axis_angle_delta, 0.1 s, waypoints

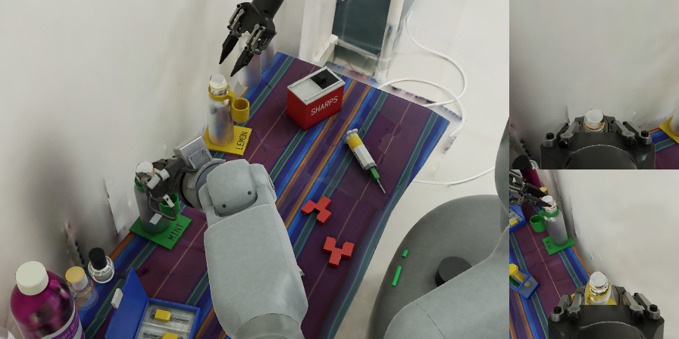R 622 -148 198, 31 53 -79, 87 -50 0, 40. L 634 126 171, 77 -28 -57, -34 -94 0, 29. Camera 141 676 1068, 29 -55 -78, -89 -46 0

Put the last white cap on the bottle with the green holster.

right position: -0.4 -0.1 -0.2; rotation: -0.42 0.01 0.91 1.5; gripper: 4.2
left position: 0.0 -0.1 0.0; rotation: -0.41 0.53 -0.74 0.5; gripper: 4.3
